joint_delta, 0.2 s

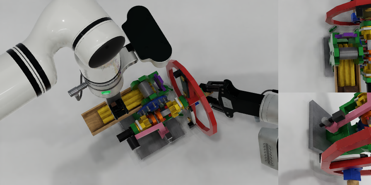R joints 17 109 -96 -49 101 53 -172, 391 -108 51, 42 74 -53, 56 25 79, 29. L joints -81 -85 142 66 -90 -80 11, 363 93 174, 0 -2 -100, -92 -40 1, 26. Camera 165 64 935, 27 -3 -96, -11 -99 0

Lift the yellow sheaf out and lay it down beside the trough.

R490492499484499505509501 L512475510480514522505499
